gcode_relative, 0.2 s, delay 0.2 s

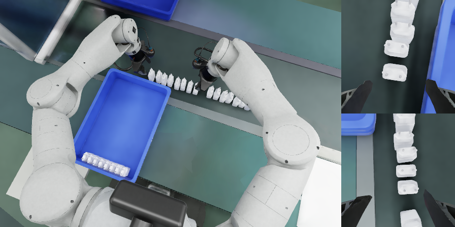R 530 -7 157, 2 27 -96, 100 -2 1, 65. L 539 240 118, 8 -24 -97, -98 -19 -3, 65. Camera 144 -17 934, 26 9 -96, 34 -94 0

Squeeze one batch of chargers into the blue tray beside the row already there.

T1 G91 G1 X7.3 Y0.3 Z-11.5 A0.2 B-0.4 C0.1 S63.9
T2 G91 G1 X2.4 Y-0.2 Z-1.6 A1.1 B0.3 C-2.0 S64.1
